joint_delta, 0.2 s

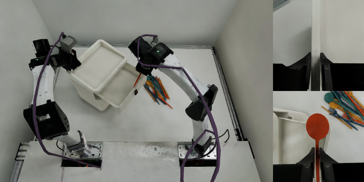R joints 48 114 127 -77 25 69, 337 -3 273, 57 0 -82, -38 -89 -26, 6. L joints 19 85 80 -40 43 34, 392 333 266, 71 -48 -52, -56 -83 2, 16. Camera -182 37 964, 50 -1 -87, 0 -100 2

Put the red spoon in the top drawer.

R540522514497531577494 L500500500500500500484
